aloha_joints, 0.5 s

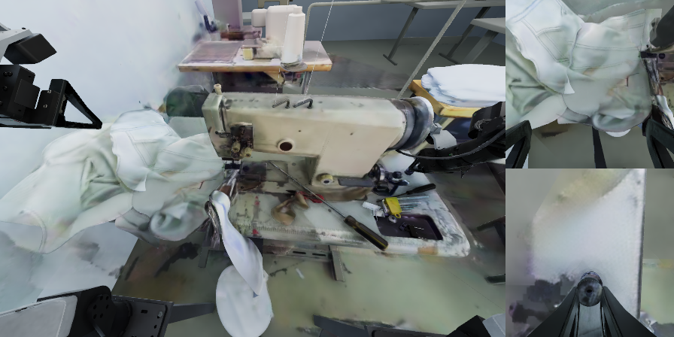R joints -25 119 83 -32 -11 -24, 443 -480 40, 42 2 -91, 3 -100 -1, 21. L joints 13 76 99 -84 7 12, 271 354 322, 49 -1 -87, 0 -100 1, 98. Camera 61 5 476, 62 9 -78, 9 -100 -5
[0.232, 1.328, 1.730, -1.471, 0.120, 0.203, 1.00, -0.437, 2.082, 1.453, -0.554, -0.194, -0.427, 0.21]

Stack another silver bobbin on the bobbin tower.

[0.232, 1.328, 1.730, -1.471, 0.120, 0.203, 1.00, -0.435, 2.092, 1.444, -0.526, -0.186, -0.411, 0.17]
